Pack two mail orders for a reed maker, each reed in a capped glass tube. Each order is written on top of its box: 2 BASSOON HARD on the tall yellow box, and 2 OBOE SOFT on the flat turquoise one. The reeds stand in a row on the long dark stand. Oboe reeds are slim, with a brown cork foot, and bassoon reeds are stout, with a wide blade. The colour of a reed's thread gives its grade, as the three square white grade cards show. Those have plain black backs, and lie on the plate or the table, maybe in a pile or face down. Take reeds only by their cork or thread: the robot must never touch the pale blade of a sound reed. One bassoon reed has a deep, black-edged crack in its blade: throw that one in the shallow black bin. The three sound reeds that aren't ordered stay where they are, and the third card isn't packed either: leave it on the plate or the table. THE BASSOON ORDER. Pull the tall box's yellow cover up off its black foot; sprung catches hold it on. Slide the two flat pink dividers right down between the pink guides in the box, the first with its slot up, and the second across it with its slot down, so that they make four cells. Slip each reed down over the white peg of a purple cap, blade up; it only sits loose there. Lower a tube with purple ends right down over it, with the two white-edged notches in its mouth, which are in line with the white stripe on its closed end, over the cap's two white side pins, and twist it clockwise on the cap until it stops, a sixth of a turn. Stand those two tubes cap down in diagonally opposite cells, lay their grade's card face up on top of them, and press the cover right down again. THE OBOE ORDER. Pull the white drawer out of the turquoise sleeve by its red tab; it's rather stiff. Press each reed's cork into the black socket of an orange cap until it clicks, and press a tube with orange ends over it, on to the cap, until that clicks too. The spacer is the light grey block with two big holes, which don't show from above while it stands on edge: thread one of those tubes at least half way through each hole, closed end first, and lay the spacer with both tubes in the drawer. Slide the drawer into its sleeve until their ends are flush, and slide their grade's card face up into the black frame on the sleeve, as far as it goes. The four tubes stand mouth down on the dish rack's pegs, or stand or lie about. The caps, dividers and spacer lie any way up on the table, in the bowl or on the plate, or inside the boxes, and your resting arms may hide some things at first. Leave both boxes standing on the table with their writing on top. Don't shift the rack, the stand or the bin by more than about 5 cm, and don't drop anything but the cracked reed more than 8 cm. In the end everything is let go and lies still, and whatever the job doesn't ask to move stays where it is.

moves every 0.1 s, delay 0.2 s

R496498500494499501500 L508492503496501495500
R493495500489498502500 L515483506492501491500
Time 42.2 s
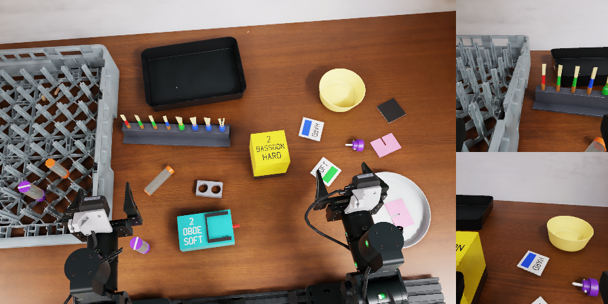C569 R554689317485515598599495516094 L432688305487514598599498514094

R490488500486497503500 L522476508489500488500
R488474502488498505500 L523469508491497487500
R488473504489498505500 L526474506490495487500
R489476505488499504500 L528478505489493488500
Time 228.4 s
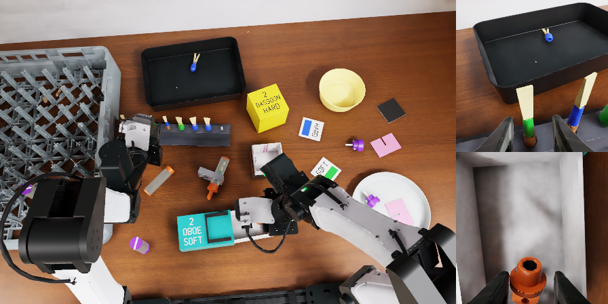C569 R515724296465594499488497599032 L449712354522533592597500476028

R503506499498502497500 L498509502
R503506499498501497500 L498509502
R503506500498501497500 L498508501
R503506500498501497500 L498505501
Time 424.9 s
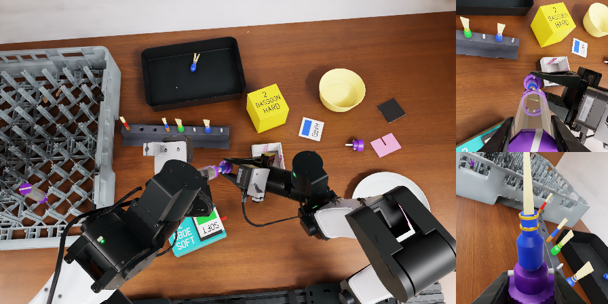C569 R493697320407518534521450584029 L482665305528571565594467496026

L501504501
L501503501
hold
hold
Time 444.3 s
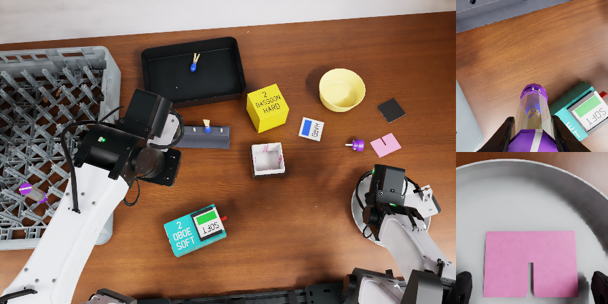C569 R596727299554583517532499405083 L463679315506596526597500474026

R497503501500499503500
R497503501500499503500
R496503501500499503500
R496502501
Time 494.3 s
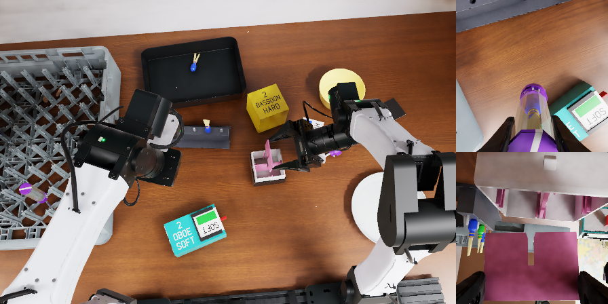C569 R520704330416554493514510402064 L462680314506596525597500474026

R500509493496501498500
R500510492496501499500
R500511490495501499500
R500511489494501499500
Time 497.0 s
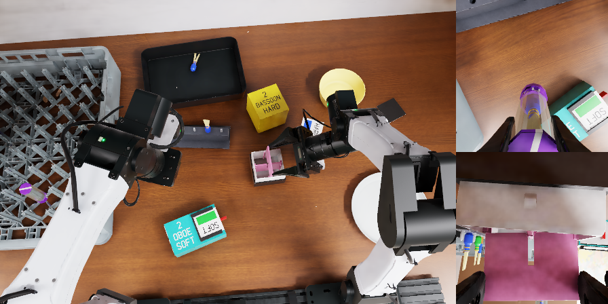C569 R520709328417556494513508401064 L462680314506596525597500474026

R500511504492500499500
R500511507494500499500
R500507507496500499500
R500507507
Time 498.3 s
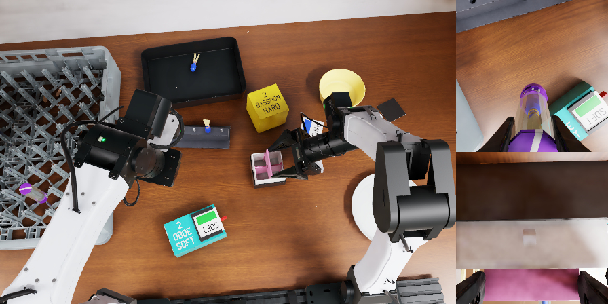C569 R520714328418556488513498401064 L462680314506596525597500474026

R500500503
R500501501
hold
hold
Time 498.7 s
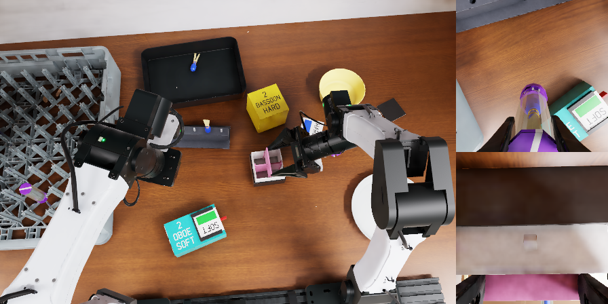C569 R520714329418556488513499401064 L462680314506596525597500474026

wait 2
R500500500500500501514
R500500500500500501512
R500500500501500501507
hold
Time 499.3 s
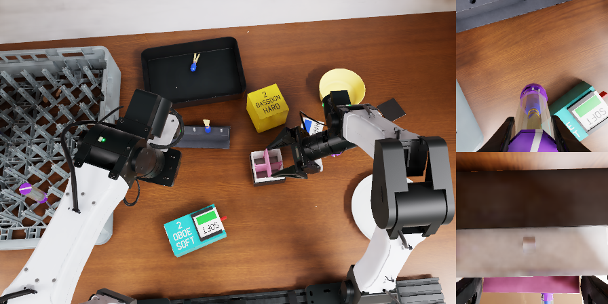C569 R520714329418556488513498401076 L462680314506596525597500474026

hold
hold
R500487499 L512498509499497498490
R500475498 L525497517497494496490
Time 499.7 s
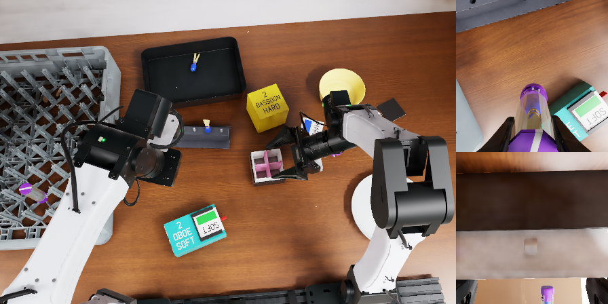C569 R520714329418556488513499401076 L462680314506596525597500474026

R500472500 L526496519497494496490
R500466504505500500500 L531498519497492495490
R501465505506500500500 L534498519497490495490
R501466504506500500500 L538499520496489494490
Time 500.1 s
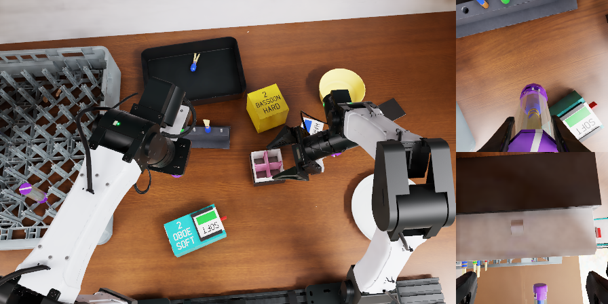C569 R520710328418556487513496401076 L468680320507597523598498479026

R508476506508499496500 L539505518495489495490
R514484507510498492500 L540508517494488495490
R519491509511498488500 L541510517494488495490
R521496509512497486500 L541514515494488496490
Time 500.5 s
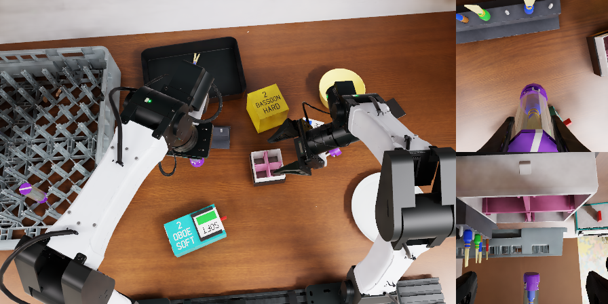C569 R521704329419558487514498401076 L480681327508598520599494488026

R523498509512496485500 L541518512493488496490
R524500508511496484500 L542520510493488497490
R520498507509497488500 L531515507494491497490
R521499508509497487500 L531515505495491497490
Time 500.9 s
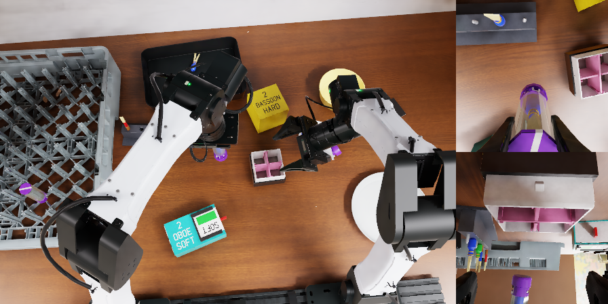C569 R525705330427568489518503402076 L492687332508599515600492498026

R523500508510496486500 L533516504496490497490
R525501509510496485500 L539520504495490497490
R531501510511494482500 L538516502496490497490
R536500513512494479500 L534509501498491495490
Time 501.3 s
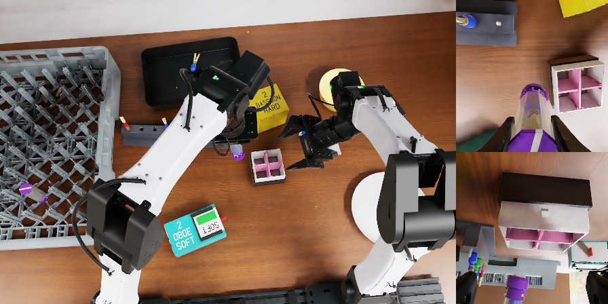C569 R529708332436576490522507403076 L502692335509599512599490506026

R541500516513493476500 L523503500501493495490
R544499516513492475500 L515502499502495494490
R546498517512492474500 L509503499501496496490
R548497517511492474500 L503503494
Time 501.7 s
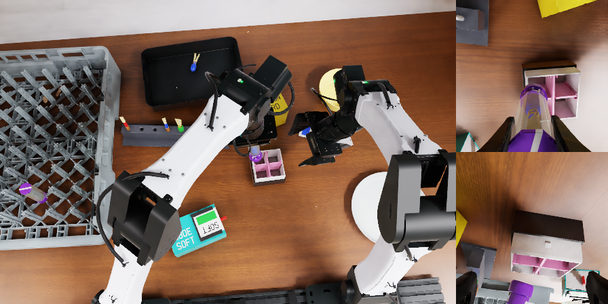C569 R537710336452587495530511405076 L510695337512598514598486513026

R549497516510492473500 L503497494
R550499514508492473500 L503497495
R539499509506494479500 L503497495
R537502505503494481500 L503497495
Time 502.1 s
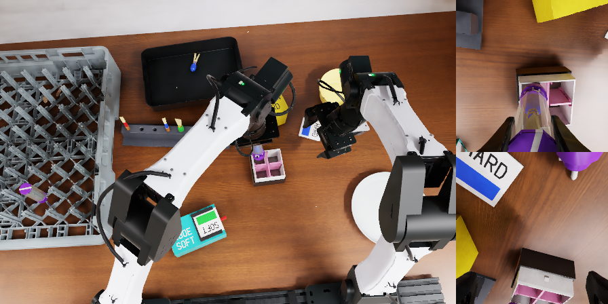C569 R548710341472596501540513409076 L510696336512598513598486515026

R534504502501495483500 L503497495
R534505503501495483500 L502496496
R530505502500496485500 L501495498
R525507500499497488500 L500495500
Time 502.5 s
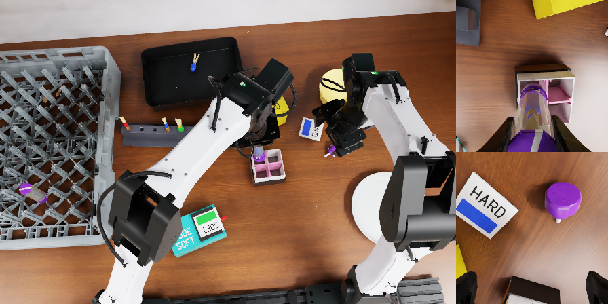C569 R555711342486599502547509412076 L511697335512599512598486515026

R521507500499498490500 L500495500
R519508499499499492500 L500497500
R518509498499499493500
R517511497498499493500
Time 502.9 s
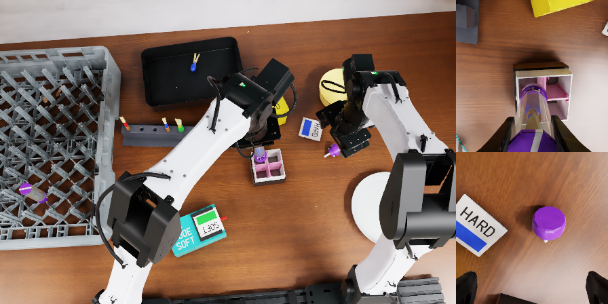C569 R558712342493600501549505413076 L511696335513598513598485515026

R517513494497499493500
R515512493497499494500
R514510492497499495500
R513508493497500495500
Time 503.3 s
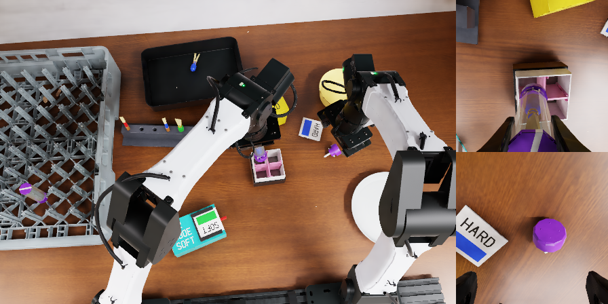C569 R560714343496600502550504414076 L511695335513598513598485515026

R512507493497500495500
R512507493497500496500
R511507493497500496500
R509506494498500497500
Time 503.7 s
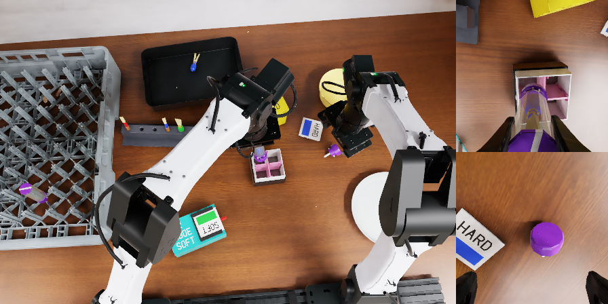C569 R561714342497600501551503414076 L511695335513598513598485515026

R506504496
R503501499
hold
hold
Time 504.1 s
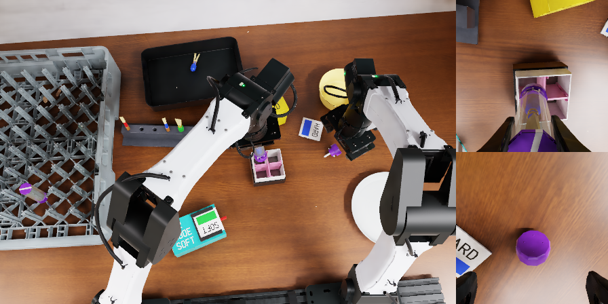C569 R563716341500600499551500414076 L511695335513598513598485515026

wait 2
L500503500
L501506500
L501506500
L500507500
L500509500
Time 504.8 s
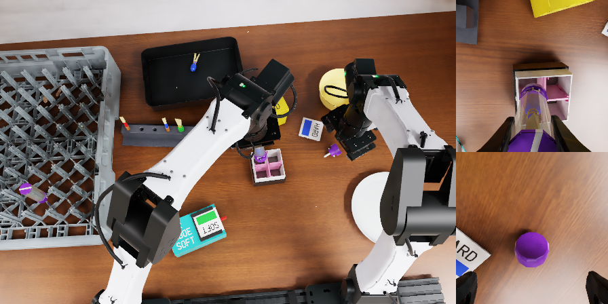C569 R563716341500600499551500414076 L511696335513598513598485515026

L500507500
L499503501
hold
L498501503
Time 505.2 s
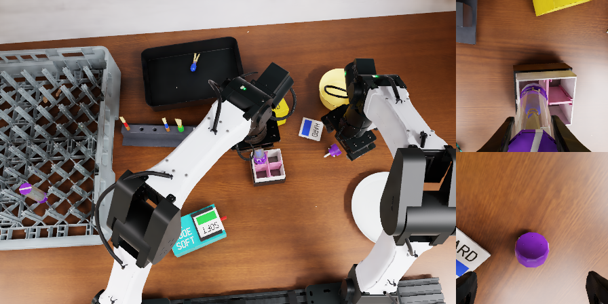C569 R563716341500600499551500414076 L511699335513598512598485515026

L496501504
L496501504502499501490
L497501503
L499501501504500505490
L500501500507500507490
